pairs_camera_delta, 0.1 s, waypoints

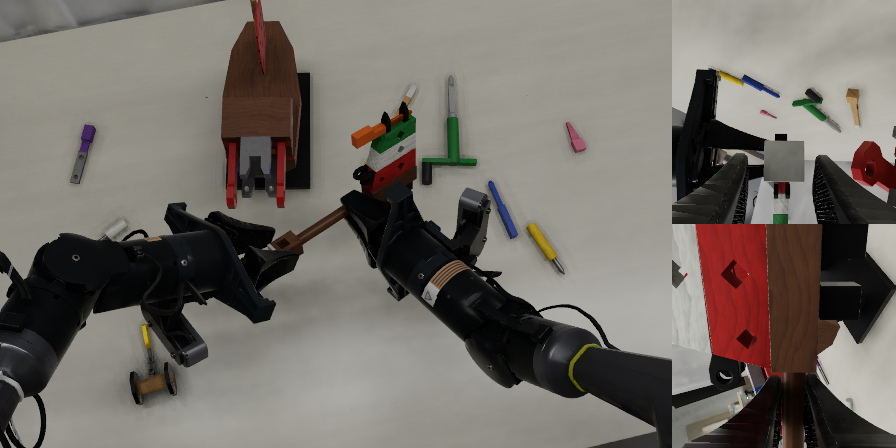R 22 -18 802, -63 -56 54, 7 65 76, 11. L -64 27 757, 71 -10 70, -61 -57 54, 35. Camera 904, 0 -33 -94

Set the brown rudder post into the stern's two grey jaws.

R: position x=+0 y=+0 z=+0 rotation rx=+0.2 ry=+0.0 rz=+0.3 grip=-11 | L: position x=+4 y=+1 z=+6 rotation rx=-0.2 ry=+0.6 rz=-0.3 grip=-1
